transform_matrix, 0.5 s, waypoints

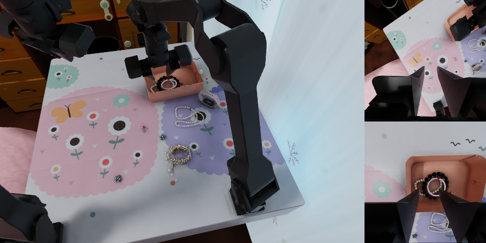R 404 -83 62, 20 -2 -98, 10 -99 4, 40. L 333 133 233, 20 -6 -98, -49 -87 -5, 26. Camera -112 -52 563, 55 -11 -83, -19 -98 0
right matrix: 0.975 0.105 0.198 0.404 0.110 -0.994 -0.015 -0.083 0.195 0.037 -0.980 0.062; gripper: 0.040
left matrix: 0.852 -0.486 0.195 0.333 -0.485 -0.873 -0.055 0.133 0.197 -0.048 -0.979 0.233; gripper: 0.026

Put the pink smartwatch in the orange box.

right matrix: 0.776 0.611 0.155 0.358 0.600 -0.791 0.117 -0.152 0.194 0.002 -0.981 0.139; gripper: 0.038
left matrix: 0.852 -0.486 0.195 0.333 -0.485 -0.873 -0.054 0.133 0.196 -0.049 -0.979 0.233; gripper: 0.028
